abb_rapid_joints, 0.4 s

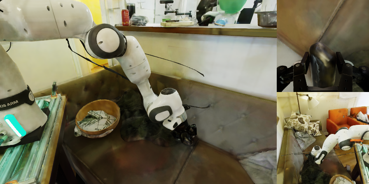R joints 8 89 -13 -72 18 180 109, 703 -75 63, 35 -17 -92, -82 43 -38, 52. Camera 272 -497 687, 28 83 -49, 94 -34 -3
MoveAbsJ [7.9,89.2,-12.6,-71.6,18.3,179.8,109.3], vmax, fine, tool0;
g_MoveTo 52.2;

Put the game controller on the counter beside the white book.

MoveAbsJ [8.3,83.1,-12.0,-79.3,18.0,181.1,108.0], vmax, fine, tool0;
g_MoveTo 12.5;
